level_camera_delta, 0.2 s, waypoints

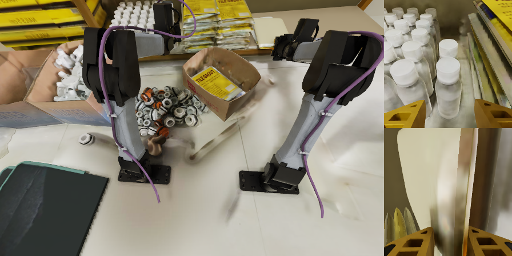R 387 444 668, 1 44 90, -2 90 -44, 22. L -117 356 690, -4 29 95, 100 1 4, 39. Camera 482, -4 89 45, 100 5 0

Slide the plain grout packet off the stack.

R506489480502499500532 L500500500500500500499
